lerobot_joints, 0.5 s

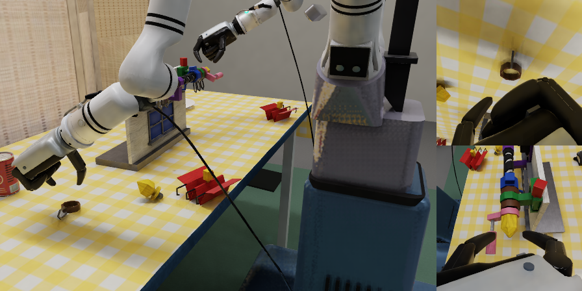R joints 44 -48 24 -113 158 -28 172, 435 -189 223, -7 71 -70, 100 2 -9, 37, tips -7 71 134, -6 129 141, -14 89 85, -32 88 81, -51 93 79. L joints -67 -80 39 -74 27 47 -31, 479 383 63, 8 -50 -86, 95 29 -8, 45, tips 14 64 135, 15 129 142, 20 86 84, 37 87 77, 55 94 72. Camera -49 878 391, 36 -86 -35, -92 -39 0
{"right_j1.pos": 44.5, "right_j2.pos": -47.8, "right_j3.pos": 23.6, "right_j4.pos": -113.3, "right_j5.pos": 158.0, "right_j6.pos": -28.4, "right_j7.pos": 172.3, "right_grip.pos": 35, "right_thumb_x.pos": -7.3, "right_thumb_y.pos": 70.9, "right_thumb_z.pos": 133.9, "right_index_x.pos": -5.7, "right_index_y.pos": 128.9, "right_index_z.pos": 140.8, "right_middle_x.pos": -13.9, "right_middle_y.pos": 88.6, "right_middle_z.pos": 85.5, "right_ring_x.pos": -31.9, "right_ring_y.pos": 88.0, "right_ring_z.pos": 81.1, "right_little_x.pos": -51.1, "right_little_y.pos": 93.5, "right_little_z.pos": 78.8, "left_j1.pos": -67.5, "left_j2.pos": -80.2, "left_j3.pos": 39.3, "left_j4.pos": -73.5, "left_j5.pos": 27.4, "left_j6.pos": 46.5, "left_j7.pos": -31.5, "left_grip.pos": 43, "left_thumb_x.pos": 13.7, "left_thumb_y.pos": 63.9, "left_thumb_z.pos": 134.7, "left_index_x.pos": 15.2, "left_index_y.pos": 129.4, "left_index_z.pos": 142.1, "left_middle_x.pos": 20.2, "left_middle_y.pos": 86.1, "left_middle_z.pos": 83.8, "left_ring_x.pos": 37.4, "left_ring_y.pos": 87.4, "left_ring_z.pos": 77.3, "left_little_x.pos": 55.5, "left_little_y.pos": 94.1, "left_little_z.pos": 72.5}

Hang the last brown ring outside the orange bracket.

{"right_j1.pos": 44.5, "right_j2.pos": -47.8, "right_j3.pos": 23.6, "right_j4.pos": -113.3, "right_j5.pos": 158.0, "right_j6.pos": -28.4, "right_j7.pos": 172.3, "right_grip.pos": 41, "right_thumb_x.pos": -7.4, "right_thumb_y.pos": 71.7, "right_thumb_z.pos": 133.7, "right_index_x.pos": -5.7, "right_index_y.pos": 128.9, "right_index_z.pos": 140.8, "right_middle_x.pos": -13.9, "right_middle_y.pos": 88.6, "right_middle_z.pos": 85.4, "right_ring_x.pos": -31.9, "right_ring_y.pos": 88.0, "right_ring_z.pos": 81.1, "right_little_x.pos": -51.1, "right_little_y.pos": 93.5, "right_little_z.pos": 78.7, "left_j1.pos": -64.7, "left_j2.pos": -83.8, "left_j3.pos": 40.2, "left_j4.pos": -71.1, "left_j5.pos": 25.6, "left_j6.pos": 51.5, "left_j7.pos": -24.9, "left_grip.pos": 47, "left_thumb_x.pos": 13.7, "left_thumb_y.pos": 64.5, "left_thumb_z.pos": 134.6, "left_index_x.pos": 15.3, "left_index_y.pos": 128.8, "left_index_z.pos": 142.0, "left_middle_x.pos": 20.2, "left_middle_y.pos": 86.1, "left_middle_z.pos": 83.8, "left_ring_x.pos": 37.4, "left_ring_y.pos": 87.4, "left_ring_z.pos": 77.2, "left_little_x.pos": 55.5, "left_little_y.pos": 94.1, "left_little_z.pos": 72.5}
